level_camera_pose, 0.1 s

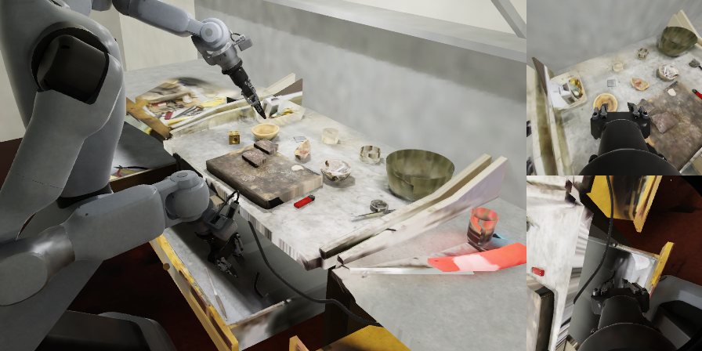R -57 777 935, 34 91 25, -56 41 -72, 25. L -1 570 1466, 51 86 6, 15 -1 -99, 59. Camera 683, 0 48 88, 100 0 0
R486694484534591525444541428025 L500643616551586506515499401059

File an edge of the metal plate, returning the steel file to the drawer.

R478702494521597515426526438024 L513648621544589508516501401058
